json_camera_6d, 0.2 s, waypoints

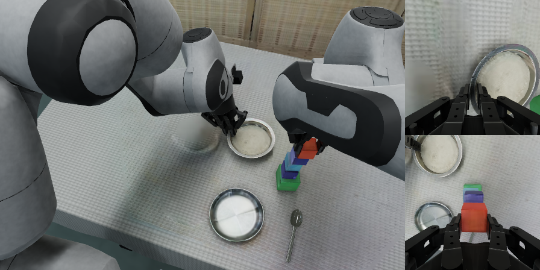R 232 25 709, -1 57 82, 100 6 -3, 33. L 77 -14 923, 28 60 75, 91 10 -41, 11. Camera 812, 1 -55 -84
{"right": {"position": [0.232, 0.025, 0.709], "rotation": [0.061, -0.821, 0.567, 0.998, 0.055, -0.026], "gripper": 0.033}, "left": {"position": [0.077, -0.014, 0.923], "rotation": [0.319, -0.797, 0.513, 0.906, 0.098, -0.412], "gripper": 0.011}}

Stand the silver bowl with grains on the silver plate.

{"right": {"position": [0.230, 0.019, 0.715], "rotation": [0.078, -0.830, 0.553, 0.997, 0.069, -0.037], "gripper": 0.000}, "left": {"position": [0.067, 0.012, 0.865], "rotation": [0.453, -0.747, 0.486, 0.855, 0.208, -0.476], "gripper": 0.000}}
